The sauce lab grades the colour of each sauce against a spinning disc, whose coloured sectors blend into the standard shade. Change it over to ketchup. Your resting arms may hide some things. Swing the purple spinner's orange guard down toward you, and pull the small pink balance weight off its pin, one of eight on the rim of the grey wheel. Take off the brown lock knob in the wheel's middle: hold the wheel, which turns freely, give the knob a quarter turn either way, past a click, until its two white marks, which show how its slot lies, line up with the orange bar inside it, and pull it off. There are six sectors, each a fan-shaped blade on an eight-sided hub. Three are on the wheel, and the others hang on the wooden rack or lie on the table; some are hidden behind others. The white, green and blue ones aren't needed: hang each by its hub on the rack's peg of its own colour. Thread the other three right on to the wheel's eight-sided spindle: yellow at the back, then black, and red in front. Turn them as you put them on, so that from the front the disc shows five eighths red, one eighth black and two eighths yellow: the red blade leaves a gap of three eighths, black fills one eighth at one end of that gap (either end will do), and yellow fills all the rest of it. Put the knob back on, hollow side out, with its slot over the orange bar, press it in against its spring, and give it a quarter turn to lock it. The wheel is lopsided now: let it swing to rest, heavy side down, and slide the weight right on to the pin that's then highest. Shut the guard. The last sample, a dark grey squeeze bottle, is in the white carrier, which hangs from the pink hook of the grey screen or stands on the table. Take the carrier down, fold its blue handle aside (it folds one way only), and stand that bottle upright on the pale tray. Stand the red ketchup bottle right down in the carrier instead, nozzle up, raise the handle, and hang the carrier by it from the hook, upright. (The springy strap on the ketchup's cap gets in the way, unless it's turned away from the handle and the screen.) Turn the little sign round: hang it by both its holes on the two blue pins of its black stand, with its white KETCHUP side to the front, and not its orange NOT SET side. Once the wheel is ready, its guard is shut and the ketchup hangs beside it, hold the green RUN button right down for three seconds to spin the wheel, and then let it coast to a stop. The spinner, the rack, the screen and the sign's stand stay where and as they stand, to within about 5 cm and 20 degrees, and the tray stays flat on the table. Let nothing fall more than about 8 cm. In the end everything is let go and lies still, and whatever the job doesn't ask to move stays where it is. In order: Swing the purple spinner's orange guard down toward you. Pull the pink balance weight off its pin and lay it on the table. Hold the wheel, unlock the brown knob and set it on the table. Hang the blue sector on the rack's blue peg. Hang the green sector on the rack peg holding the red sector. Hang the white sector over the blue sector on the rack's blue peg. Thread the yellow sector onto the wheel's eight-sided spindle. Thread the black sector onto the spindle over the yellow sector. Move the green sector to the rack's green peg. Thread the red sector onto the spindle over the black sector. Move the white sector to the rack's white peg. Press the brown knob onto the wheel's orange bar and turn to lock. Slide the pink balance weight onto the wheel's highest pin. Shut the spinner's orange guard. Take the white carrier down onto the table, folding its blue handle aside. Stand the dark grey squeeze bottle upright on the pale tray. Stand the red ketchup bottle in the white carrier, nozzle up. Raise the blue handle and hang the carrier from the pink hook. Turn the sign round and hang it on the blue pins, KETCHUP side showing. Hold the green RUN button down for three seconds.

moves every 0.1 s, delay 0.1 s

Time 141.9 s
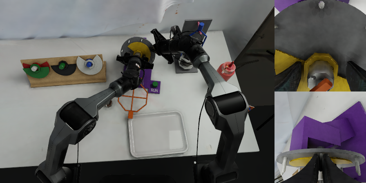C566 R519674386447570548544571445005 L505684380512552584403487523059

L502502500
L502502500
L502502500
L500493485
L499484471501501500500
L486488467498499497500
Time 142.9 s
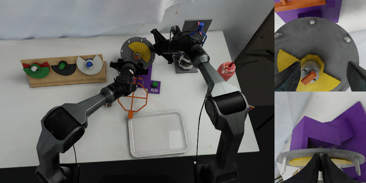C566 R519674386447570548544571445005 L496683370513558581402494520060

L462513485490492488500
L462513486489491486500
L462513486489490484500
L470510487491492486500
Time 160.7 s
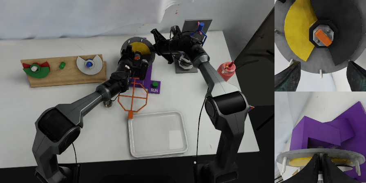C566 R519674386447570548544571445005 L486671376509552585480584450059

L469496501497498498500
L469496501498498497500
L466496502499497497500
L461495503500497496500
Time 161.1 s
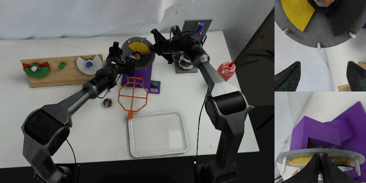C566 R519674386447570548544571445005 L474670377507554584484584447059

L469496502500498497500
L469497502500498497500
L467498502500497496500
L462498502501497496500
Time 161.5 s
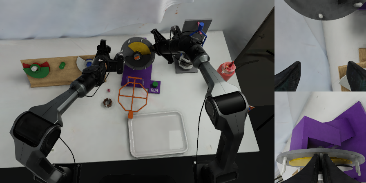C566 R519674386447570548544571445005 L462669379505554584489584447059

L470498502501497497500
L470499501501498496500
L467499501501497496500
L461499501501497495500
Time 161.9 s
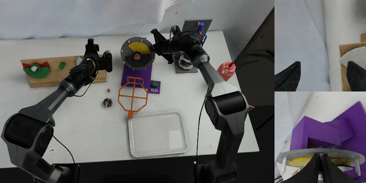C566 R519674386447570548544571445005 L449669380504553585495585447059

L470499500500497497500
L470499499500498496500
L467500499500498496500
L461501499500497495500
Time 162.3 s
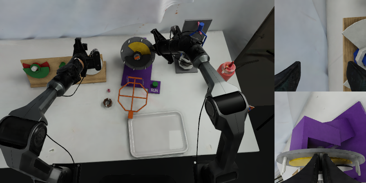C566 R519674386447570548544571445005 L437668381502552585500585448059

L470501498500497496500
L474501495500497496500
L474502492500498495500
L469504489499497494500
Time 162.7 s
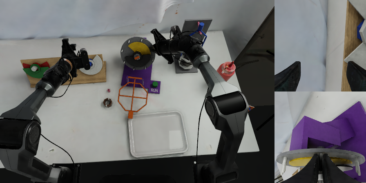C566 R519674386447570548544571445005 L426669380500552586506585448059

L462505486499496493500
L471504488498497494500
L472505486498498494500
L470507485498498494500
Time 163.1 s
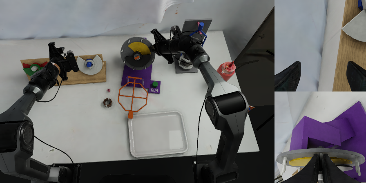C566 R519674386447570548544571445005 L413670376498552585514585449059

L466509482498497493500
L475507486498498494500
L475508485498498494500
L473510484498497493500
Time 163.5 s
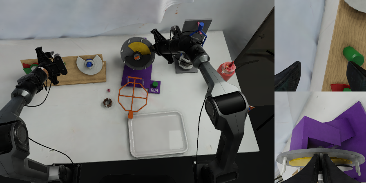C566 R519674386447570548544571445005 L402673372498554584522583448059

L468512481498496492500
L476510485499497494500
L476512486500497494500
L473515487501497494500
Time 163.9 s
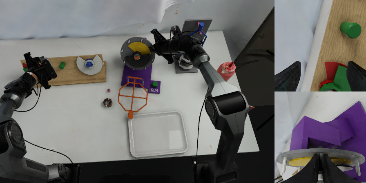C566 R519674386447570548544571445005 L391675367497554584529581449059

L471517487501496492500
L475516489500496493500
L481515494501496494500
L486514499502497496500
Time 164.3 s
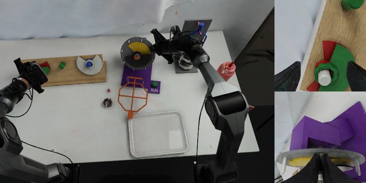C566 R519674386447570548544571445005 L381679364496553585537580452060

L488513501502497497500
L490511501502498497500
L492509501501498497500
L493507501501499497500
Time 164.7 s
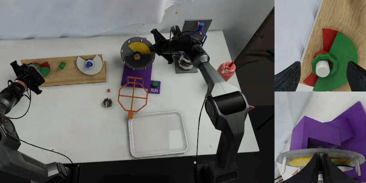C566 R519674386447570548544571445005 L376682364494551586540580455060

L494506502502499498500
L494504502
L494504502502499498500
L496503502
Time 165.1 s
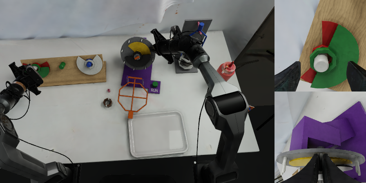C566 R519674386447570548544571445005 L374684364493550586541580456060

L498502502
L501501502
L502501501
L502501501
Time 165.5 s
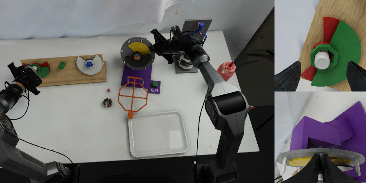C566 R519674386447570548544571445005 L373684364493550586542580457060

L502501501
L502501501
hold
hold
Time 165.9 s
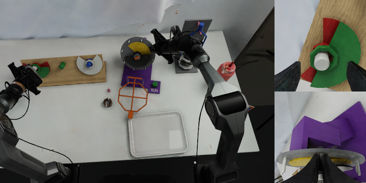C566 R519674386447570548544571445005 L373684364494550587542580457060

hold
L500504504503500500500
L500506508506500501500
L499508510507500501500
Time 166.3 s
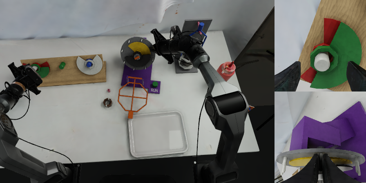C566 R519674386447570548544571445005 L373685365494547588542581460060

L500506506505500501500
L501506505
L502506505
L503505504
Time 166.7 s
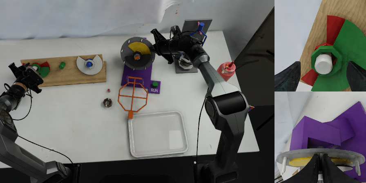C566 R519674386447570548544571445005 L372687367492543590542583464060

L503503506
L503501508
L503501507
L503501505
